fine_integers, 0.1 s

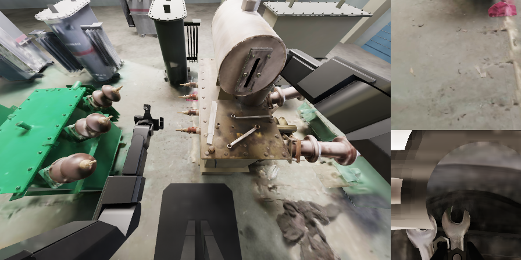R 797 -312 106, 44 12 -89, 7 -99 -10, 13. L 601 278 -26, 83 12 -55, 3 -99 -16, 99. Base. Camera 219 26 497, 51 0 -86, 0 -100 1
79654,-31172,10572,-29457,-696,-6961,1251,60111,27765,-2619,-26305,722,-14047,9894,0,0,0

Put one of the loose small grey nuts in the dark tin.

79603,-31183,10439,-29472,-681,-6913,2476,60111,27765,-2619,-26305,722,-14047,9892,0,0,-5
